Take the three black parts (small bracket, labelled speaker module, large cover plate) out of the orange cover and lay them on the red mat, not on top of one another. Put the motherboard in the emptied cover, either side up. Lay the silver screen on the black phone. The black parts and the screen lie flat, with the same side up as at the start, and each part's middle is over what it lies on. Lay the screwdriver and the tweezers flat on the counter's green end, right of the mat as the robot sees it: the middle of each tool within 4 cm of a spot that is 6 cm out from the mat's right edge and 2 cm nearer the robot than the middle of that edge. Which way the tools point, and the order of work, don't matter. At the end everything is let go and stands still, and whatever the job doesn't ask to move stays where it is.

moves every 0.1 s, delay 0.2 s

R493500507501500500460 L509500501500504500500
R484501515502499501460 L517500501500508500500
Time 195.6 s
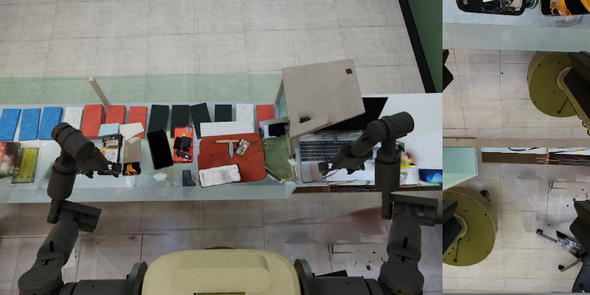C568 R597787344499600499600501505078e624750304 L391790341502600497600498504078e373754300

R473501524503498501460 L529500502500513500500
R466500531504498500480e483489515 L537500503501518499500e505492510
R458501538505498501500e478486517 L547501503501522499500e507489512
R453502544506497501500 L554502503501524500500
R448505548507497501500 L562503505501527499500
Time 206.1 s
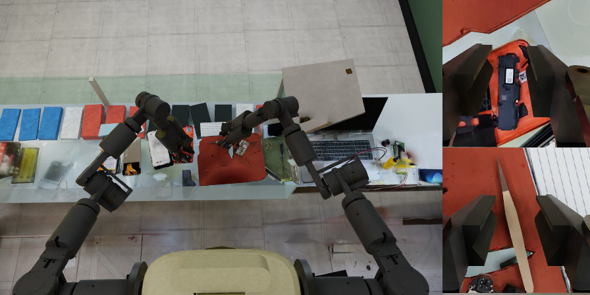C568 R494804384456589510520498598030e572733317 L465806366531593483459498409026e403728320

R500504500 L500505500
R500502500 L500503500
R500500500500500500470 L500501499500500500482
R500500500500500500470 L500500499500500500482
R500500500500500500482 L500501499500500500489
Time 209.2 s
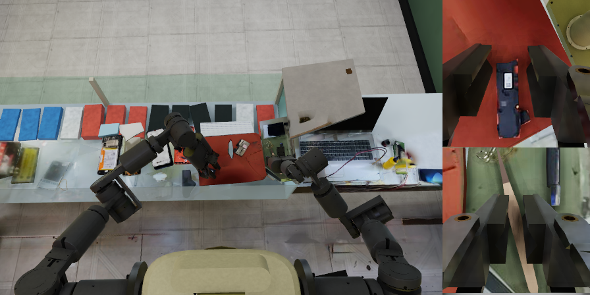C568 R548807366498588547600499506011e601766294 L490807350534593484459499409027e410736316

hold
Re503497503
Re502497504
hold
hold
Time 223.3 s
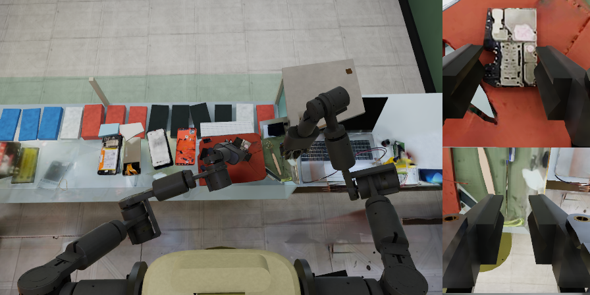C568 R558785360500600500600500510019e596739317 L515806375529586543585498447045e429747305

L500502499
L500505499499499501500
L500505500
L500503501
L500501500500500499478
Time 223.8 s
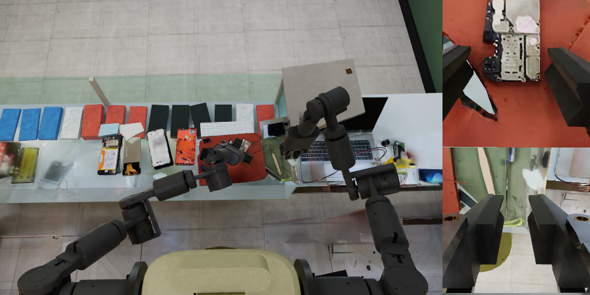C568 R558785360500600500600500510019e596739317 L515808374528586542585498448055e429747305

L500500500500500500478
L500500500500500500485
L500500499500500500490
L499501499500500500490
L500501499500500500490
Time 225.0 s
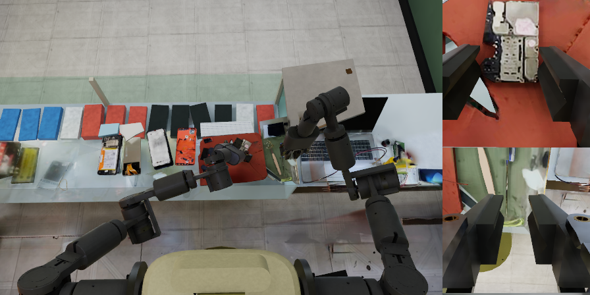C568 R558785360500600500600500510019e596739317 L515807374528586542585498448043e429746305

L460492509500518500490e456509509
L450498511500524500490e446509508
L440501513500526500490
L435500512499529500490
L434499513499529500490
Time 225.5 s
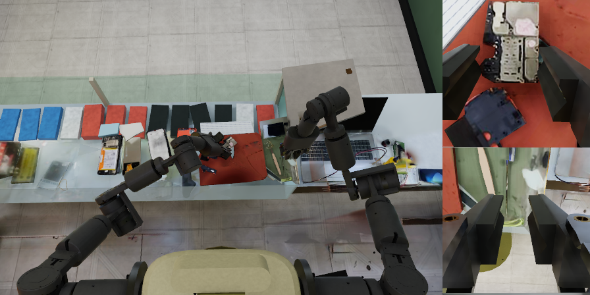C568 R558785360500600500600500510019e596739317 L496803377540587530562499422043e408747310

L436498514500528500490
L446499512500524500490
L454500510499520500490
L470505506499514500490
L483509504500507499490
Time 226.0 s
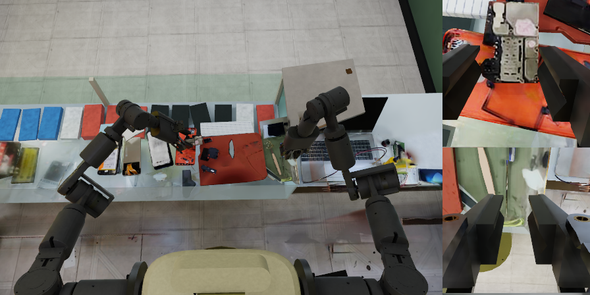C568 R558785360500600500600500510019e596739317 L465803383549587508516500401043e387737316

L494509502500504499490
L499508501
L502503501500500500514
L501501500501500500511
L500500500501500500508e500504498
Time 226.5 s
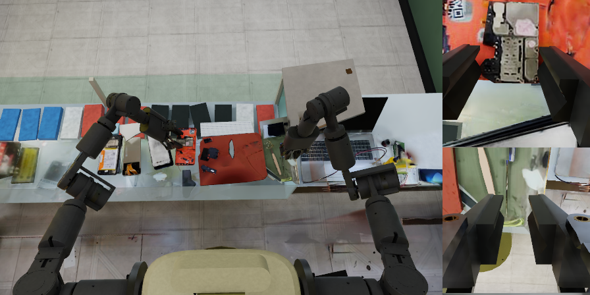C568 R558785360500600500600500510019e596739317 L455808384549587499501499400043e389730318

hold
hold
hold
hold
hold
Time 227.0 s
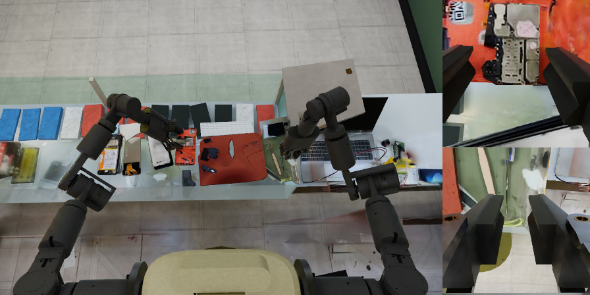C568 R558785360500600500600500510019e596739317 L456808384550587500501500400052e389731318

L500500500500500500481
L500501500500500500481
L500501500500500500488
L500500500500500500490
L501499500500501500490
L503498500500501500490
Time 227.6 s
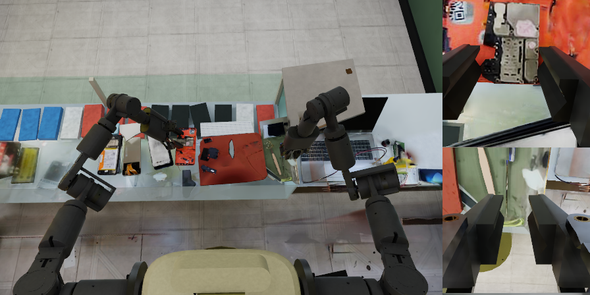C568 R558785360500600500600500510019e596739317 L456808384550587500501500400043e389731318

L504500500500501500490
L503502500500502500490
L502501500500501500514
L501499500500500500511
L500500500500500500508
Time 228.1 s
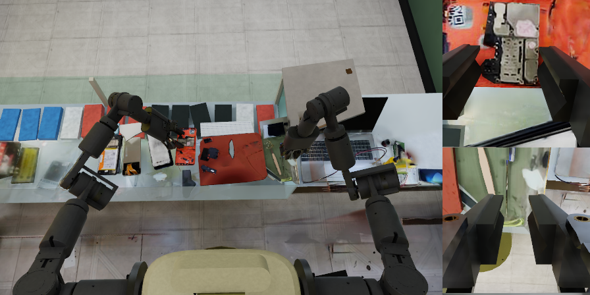C568 R558785360500600500600500510019e596739317 L457808384549587499499500400044e391730319

hold
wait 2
L500494499
L500487499
L493477493496494504500
L484469487493486509500
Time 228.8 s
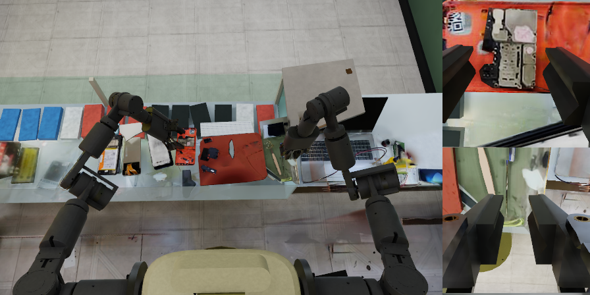C568 R558785360500600500600500510019e596739317 L457807384550587499498500400052e391730319

L476467480492481513500
L471468475490476515500
L476476480493480513500
L482484485496486510500e500500500
L491492493498493505500e503503499
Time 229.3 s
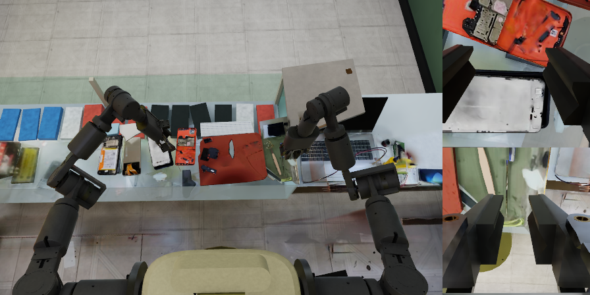C568 R558785360500600500600500510019e596739317 L448790374532595499534487407052e383727319

L498499499
hold
hold
hold
hold
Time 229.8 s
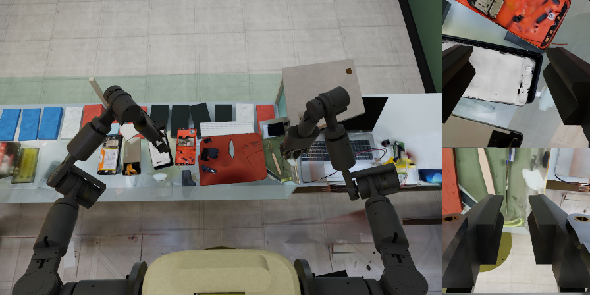C568 R558785360500600500600500510019e596739317 L443787372525597499544487411052e383726319

hold
hold
hold
hold
hold
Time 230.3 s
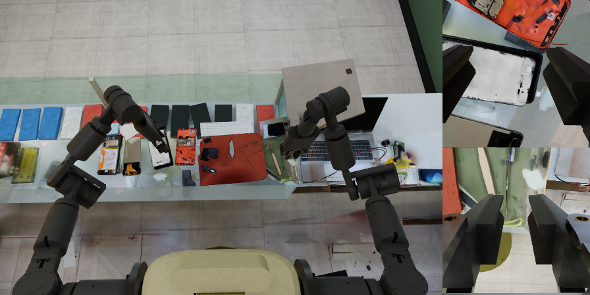C568 R558785360500600500600500510019e596739317 L444787372525597499544487411052e383726319

hold
hold
hold
hold
hold
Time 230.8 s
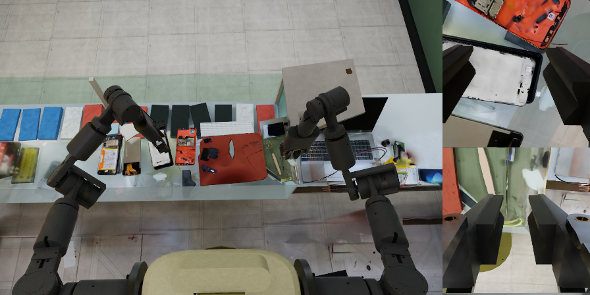C568 R558785360500600500600500510019e596739317 L444787372525597499544487411052e383726319

done
